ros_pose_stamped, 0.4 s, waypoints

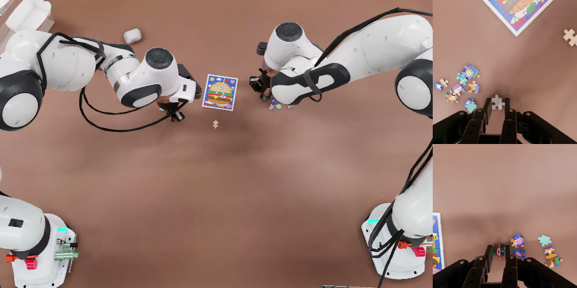R 454 -173 22, 1 6 -100, -14 -99 -6, 24. L 391 146 19, 0 0 -100, -82 -57 0, 20. Camera -187 17 1302, 34 -1 -94, -3 -100 0
right_pose: {position: {x: 0.4542, y: -0.1732, z: 0.0221}, orientation: {x: -0.997, y: 0.069, z: -0.002, w: 0.030}}
right_gripper: {position: 0.0237}
left_pose: {position: {x: 0.3910, y: 0.1457, z: 0.0190}, orientation: {x: -0.885, y: 0.466, z: 0.001, w: 0.001}}
left_gripper: {position: 0.0199}

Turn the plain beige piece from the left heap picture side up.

right_pose: {position: {x: 0.4531, y: -0.1715, z: 0.0223}, orientation: {x: -0.997, y: 0.071, z: 0.000, w: 0.031}}
right_gripper: {position: 0.0239}
left_pose: {position: {x: 0.3913, y: 0.1455, z: 0.0192}, orientation: {x: -0.885, y: 0.466, z: 0.001, w: 0.000}}
left_gripper: {position: 0.0270}
